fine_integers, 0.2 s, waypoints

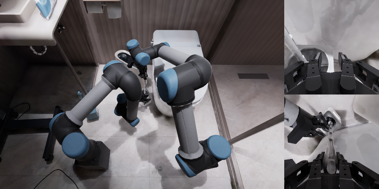R 546 5 354, -14 -30 -94, 96 -26 -7, 24. L 486 -19 129, 37 -70 -61, -87 -49 4, 36. Camera -160 20 1291, 50 1 -86, 1 -100 0
54593,512,35427,23357,18156,-4515,2426,48620,-1944,12873,21299,-12210,10264,3599

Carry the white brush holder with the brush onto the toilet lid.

54625,485,35455,23362,18156,-4517,22,48518,-1911,12367,21376,-12206,10173,3612
